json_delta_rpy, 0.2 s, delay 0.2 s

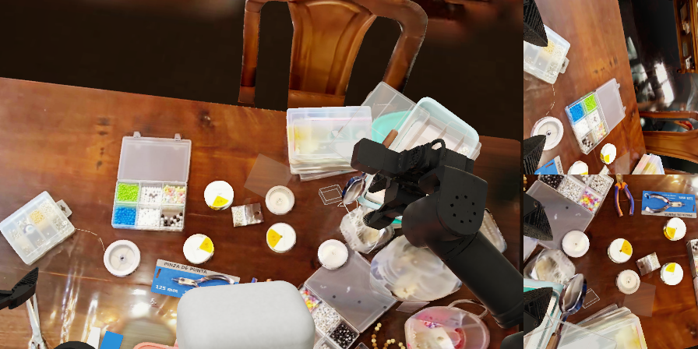R 437 -192 238, 3 34 -94, 99 -11 -1, 53. L 265 449 221, 75 -30 -59, -36 -93 2, 92. Camera -29 -44 1565, 35 4 -93, 12 -99 0

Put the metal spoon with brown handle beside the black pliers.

{"right": {"position": {"x": 28.1, "y": -23.2, "z": 22.0}, "rotation": {"roll": -0.9, "pitch": 0.3, "yaw": 0.8}}}
